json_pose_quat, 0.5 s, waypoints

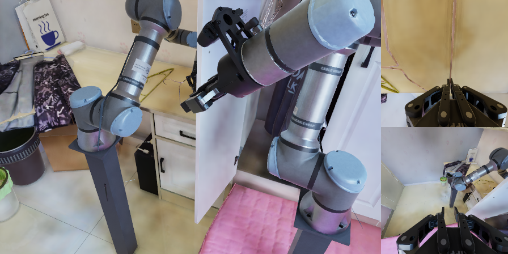R -242 -83 628, 12 70 -71, 99 -17 0, 30. L 577 251 49, -47 2 -88, -4 -100 0, 5. Camera -686 -273 974, 70 30 -65, 40 -92 0
{"right": {"position": [-0.242, -0.083, 0.628], "rotation": [0.245, -0.706, -0.597, -0.293], "gripper": 0.030}, "left": {"position": [0.577, 0.251, 0.049], "rotation": [0.005, -0.970, 0.017, 0.243], "gripper": 0.005}}

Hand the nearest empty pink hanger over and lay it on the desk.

{"left": {"position": [0.576, 0.251, 0.032], "rotation": [0.005, -0.970, 0.016, 0.242], "gripper": 0.000}}
